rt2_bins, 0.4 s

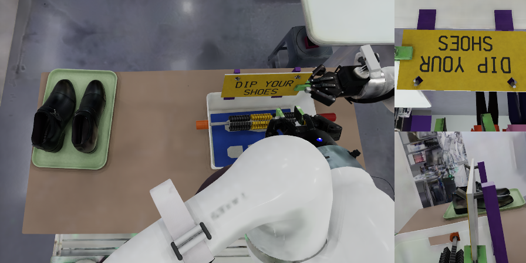R 585 -297 214, -5 100 4, 98 5 -16, 5. L 457 -197 360, 73 -3 -68, -6 99 -10, 29. Camera 305 3 847, 23 -1 -97, -2 -100 0

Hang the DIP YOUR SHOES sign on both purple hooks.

0 131 128 126 129 110 127 255 128 128 128 128 128 128 162
